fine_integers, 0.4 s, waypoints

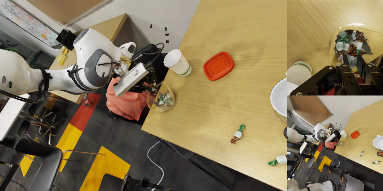R 559 19 120, 1 1 -100, -59 81 0, 19. Camera 229 -514 604, 37 71 -60, 26 -70 -67
55865,1875,11957,-9686,29766,117,1938

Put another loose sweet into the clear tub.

56170,2512,11395,-9872,29880,-30,12
